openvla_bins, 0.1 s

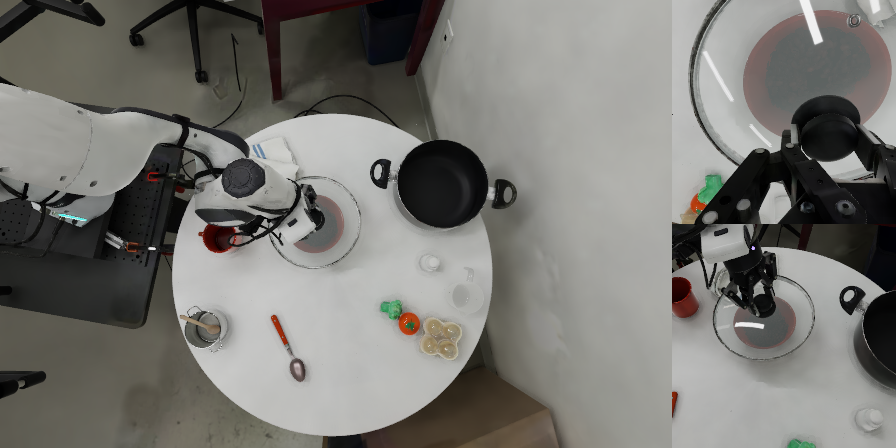R -57 -11 905, 28 19 94, 21 -97 13, 46. Camera 1026, -1 -14 -99

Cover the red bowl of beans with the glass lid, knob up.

128 128 128 128 128 128 16
